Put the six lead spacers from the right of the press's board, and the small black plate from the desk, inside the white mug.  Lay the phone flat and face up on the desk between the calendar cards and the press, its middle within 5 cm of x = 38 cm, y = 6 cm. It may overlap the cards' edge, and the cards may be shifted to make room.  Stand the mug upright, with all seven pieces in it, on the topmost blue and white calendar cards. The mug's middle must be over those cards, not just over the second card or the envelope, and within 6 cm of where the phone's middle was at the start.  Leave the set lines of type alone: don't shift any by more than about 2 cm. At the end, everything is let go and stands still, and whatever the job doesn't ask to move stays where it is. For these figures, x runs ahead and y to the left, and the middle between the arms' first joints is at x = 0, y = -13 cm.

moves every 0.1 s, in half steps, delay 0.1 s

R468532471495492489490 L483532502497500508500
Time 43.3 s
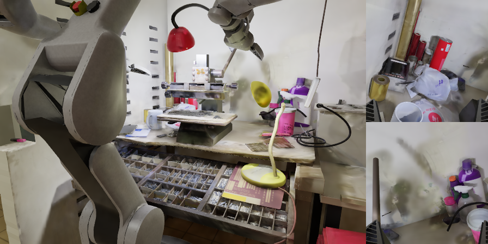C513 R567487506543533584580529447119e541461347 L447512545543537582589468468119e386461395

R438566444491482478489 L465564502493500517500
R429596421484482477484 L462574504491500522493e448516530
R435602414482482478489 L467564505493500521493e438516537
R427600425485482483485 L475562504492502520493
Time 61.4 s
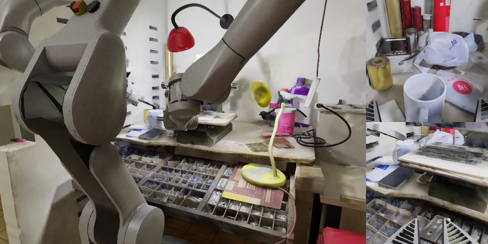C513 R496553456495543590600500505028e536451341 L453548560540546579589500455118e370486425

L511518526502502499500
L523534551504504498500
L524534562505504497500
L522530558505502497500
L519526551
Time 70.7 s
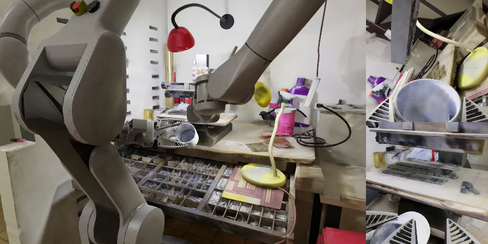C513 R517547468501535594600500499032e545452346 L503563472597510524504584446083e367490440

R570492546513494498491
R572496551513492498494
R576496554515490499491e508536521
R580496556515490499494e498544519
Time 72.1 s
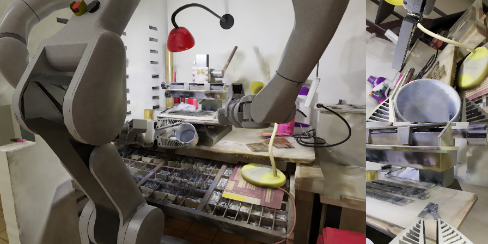C513 R538547485490521597600501510014e549465354 L503563472597510524504584446083e367490440

R508500583513488500500
R518504554509494500500
R525504523
R513510504
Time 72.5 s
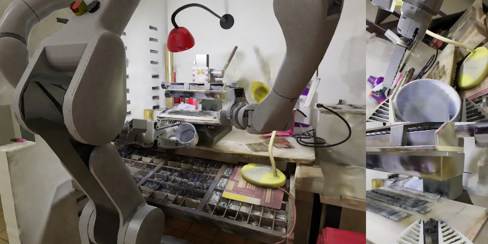C513 R539548497484514598599501516014e548475360 L503563472597510524504584446083e367490440

R505512502
R502512504
R501512502
R501506502
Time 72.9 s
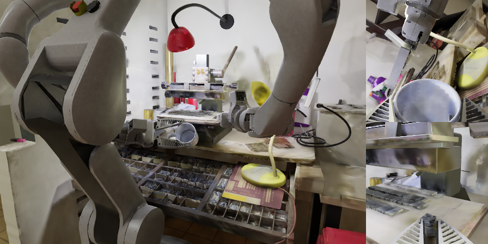C513 R540550497484514598599501516014e546477361 L503563472597510524504584446083e367490440

R500504500
R500504500497500499495
R500504500497500499495
R499504498499500498495
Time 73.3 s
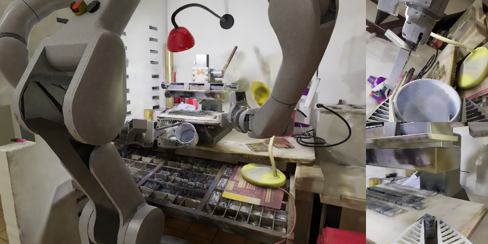C513 R540550498484514598599501516011e546478361 L503563472597510524504584446083e367490440

R501504497499500498495
R501504497500500500495
R499504498500500500495
R500504500498500501495
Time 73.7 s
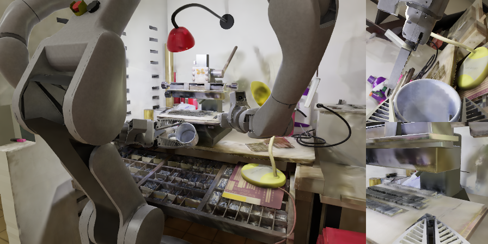C513 R540550497484513598599500516006e546478361 L503563472597510524504584446083e367490440

R500504500497500499495
R502504499499500498506
R502504499
hold
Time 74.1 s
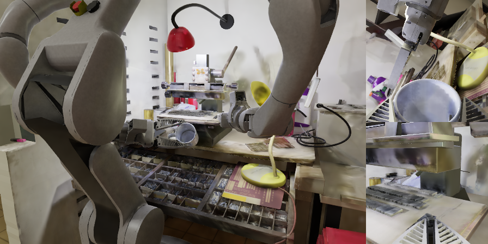C513 R540551497484514598599500516006e546478361 L503563472597510524504584446083e367490440

hold
hold
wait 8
R502502499498500501514
R502500499498500501506
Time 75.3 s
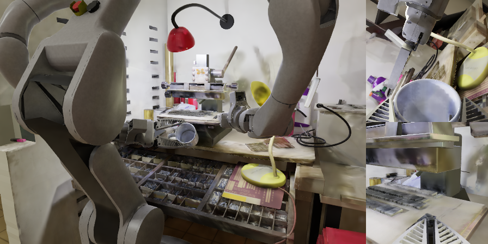C513 R540550497484514598599500516008e546478361 L503563472597510524504584446083e367490440

R495500498500496500500
R490500498500492500500
R490500498500490500500
R493498499500490500500
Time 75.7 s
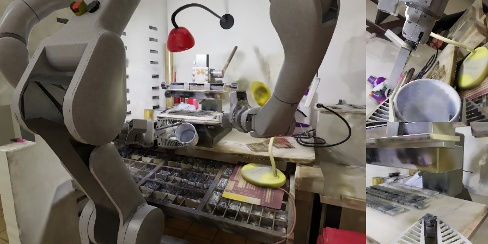C513 R539550497481514597598500519012e547478362 L503563472597510524504584446083e367490440

R499502498500492500500
R504504500
R503504501500500500495
R503504501498502501495
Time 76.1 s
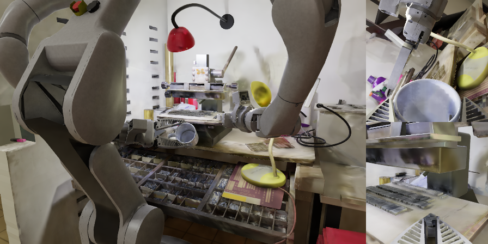C513 R539550497476514596597500524010e549478363 L503563472597510524504584446083e367490440

R504504500498502501495
R506504499498502501495
R506504499498502501495
R506504499498502501495
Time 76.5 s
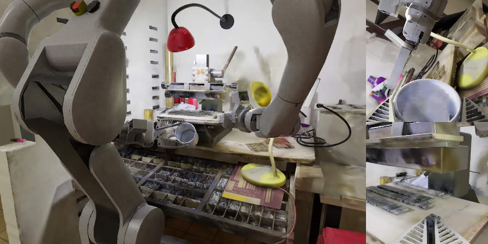C513 R539550497476514596597500524006e549478363 L503563472597510524504584446083e367490440

R506504499498502501506
R506504499
R506504499
R506504499
R506504499
R506504499
R506504499
R506504499
R506504499
R506504499
R506504499
R506504499
R506504499
R504500494
R502498486
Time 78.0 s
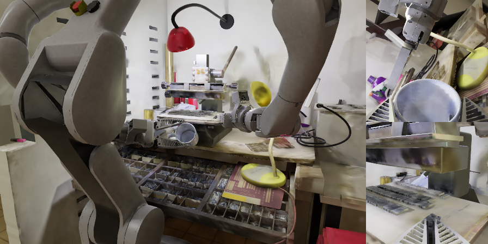C513 R539551497476514596597500524006e549477363 L503563472597510524504584446083e367490440

R495490471498504501500
R490480462496506500500
R468486440489512501500
R447500421484518499500
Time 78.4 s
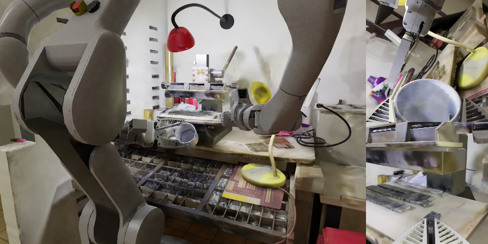C513 R538549492481517597598500519006e550471358 L503563472597510524504584446083e367490440

R430504410480520501500
R428500409481520503500
R423504413481518503500
R424508419483520502500
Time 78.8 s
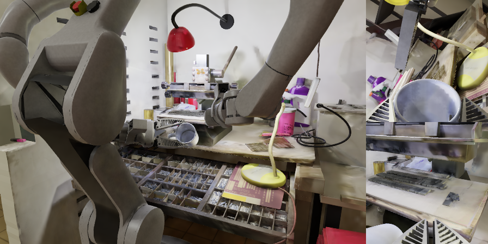C513 R525550475495529595600500506006e546459349 L503563472597510524504584446083e367490440

R419522440485516501500e420486455
R411538455487512502500
R426548486492508502500
R441552512495506503500
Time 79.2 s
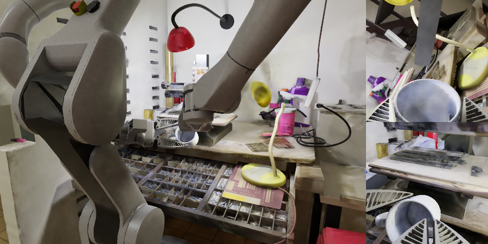C513 R507556462502540592600500498006e532456341 L503563472597510524504584446083e367490440

R471536541
R492522560
R503518565
R505518564
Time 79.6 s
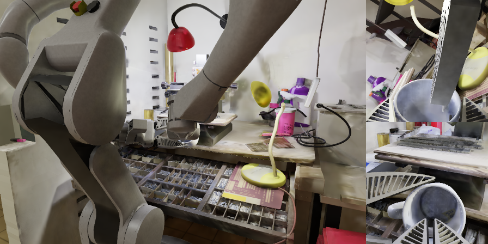C513 R501565469503542591600500496006e523465342 L503563472597510524504584446083e367490440

R505508542
R504498518
R501496506
R500494504
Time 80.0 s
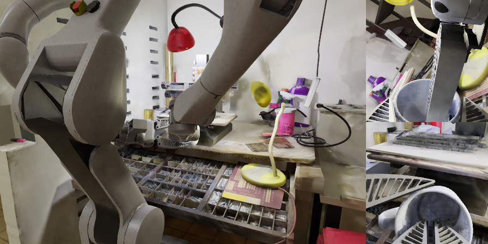C513 R502567475504541591600500496006e521469345 L503563472597510524504584446083e367490440

R500494504
R500494504
R499496503
R499496503
R501496502
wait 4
R500500500500500500514
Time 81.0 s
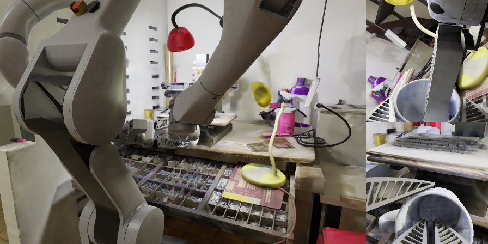C513 R502567476504541591600500496006e521470345 L503563472597510524504584446083e367490440

R500500500500500500508
hold
hold
hold
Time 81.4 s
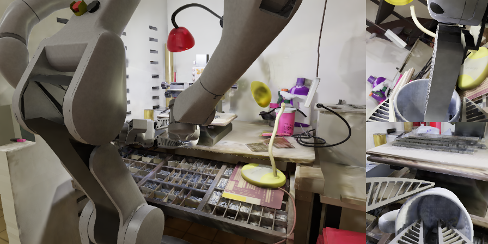C513 R502567476504541591600500496014e521469345 L503563472597510524504584446083e367490440

hold
R500486469
R497472436
R511454432
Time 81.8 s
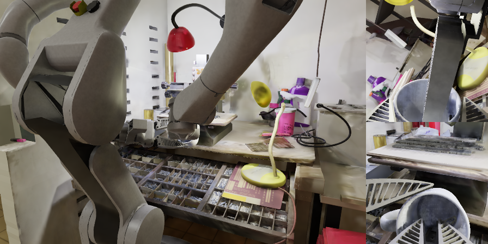C513 R502564472504541591600501495014e523467344 L503563472597510524504584446083e367490440

R527440442502498499500
R549434478506496499500
R568434506506496499500
R575448534509494500500
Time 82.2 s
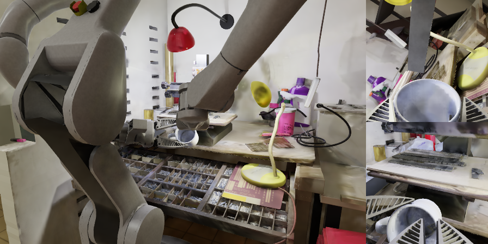C513 R511552466504538593600500496014e532456341 L503563472597510524504584446083e367490440

R568468547512490501500
R570486559513490500500
R574498568514490497500
R579500574516490496500
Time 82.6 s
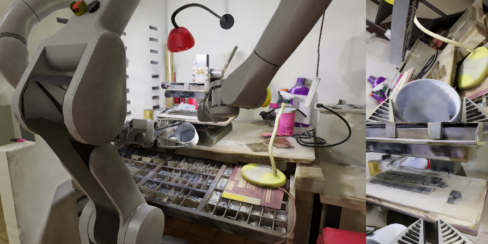C513 R525547475499530595600502501014e545456347 L503563472597510524504584446083e367490440

R582500575516490496500
R552504546510494497500
R527506518
R507506501
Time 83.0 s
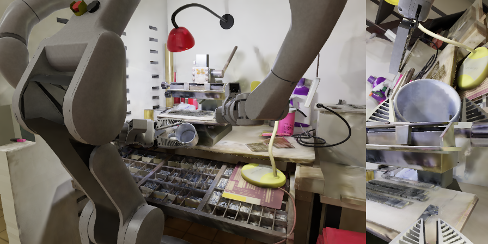C513 R538548486494523597600500506014e548464353 L503563472597510524504584446083e367490440

hold
hold
hold
R487496531504490500500
R473490563510480502500
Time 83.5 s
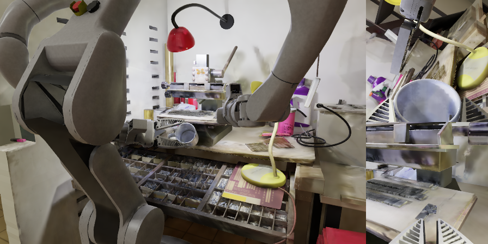C513 R537548487492522597600500508014e548466354 L503563472597510524504584446083e367490440

R486490579512478501500
R498494581513478500500
R516502555508488498500
R531502527
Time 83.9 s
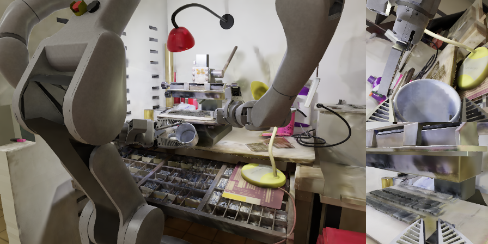C513 R534548500477516596597501523014e549475361 L503563472597510524504584446083e367490440

R516510505
R504512503
R499512503
R498512501
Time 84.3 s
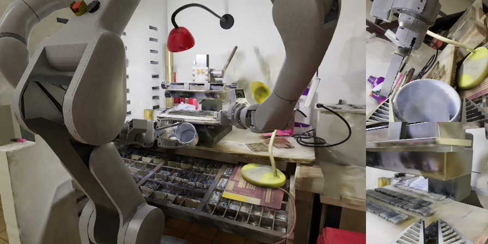C513 R537550502477515596597500523014e549478363 L503563472597510524504584446083e367490440

R497508499502500499495
R497506499500498500495
R497506499500498500495
R499506498
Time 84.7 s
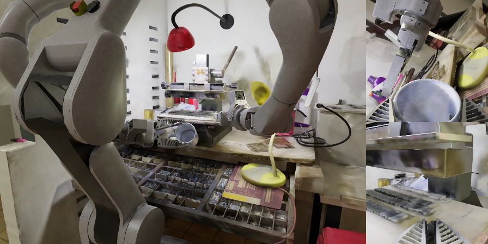C513 R537550502477513596597500523007e547480364 L503563472597510524504584446083e367490440

R499506498
R498506496
R498506496
R498506496
R499504498497500499496
R497504499
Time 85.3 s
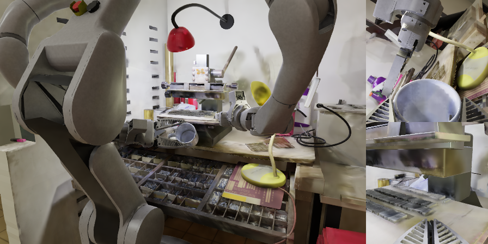C513 R537550502477513596597500523004e547480364 L503563472597510524504584446083e367490440

R499504498
R499504498500500500506
R499504498
R500504500
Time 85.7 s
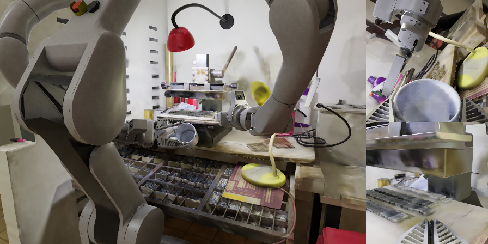C513 R537550502477513596597500523003e547480364 L503563472597510524504584446083e367490440

R500504500
R500504500
R500504500
R500504500
hold
R500504500
R500504500
hold
R500504500
R500504500
hold
R500504500
R501500497
R501498497
R503488487
R507478479
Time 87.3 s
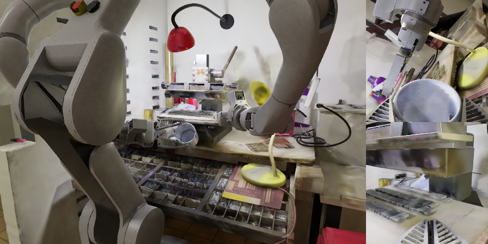C513 R536550501477514596597500523003e548479363 L503563472597510524504584446083e367490440

R508480485
R505484497
R507486505
R508486507
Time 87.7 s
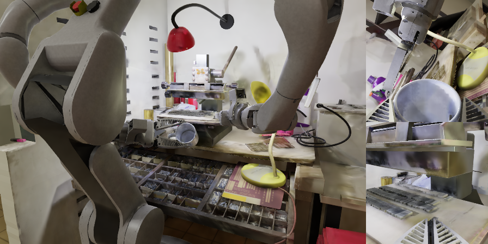C513 R536549498476515596597500524003e549476362 L503563472597510524504584446083e367490440

R508486507
R508486507
R504492503
R503496501
